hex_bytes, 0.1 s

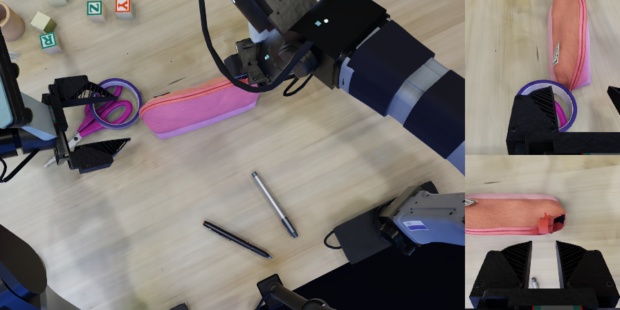R 35 627 220, -23 95 20, 93 16 32, 33. L -196 682 149, 84 46 29, 33 -2 -94, 77. Camera 764, 0 99 12, 100 0 0

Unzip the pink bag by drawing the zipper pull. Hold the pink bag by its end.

800800800800800800AA9802802812800800800374
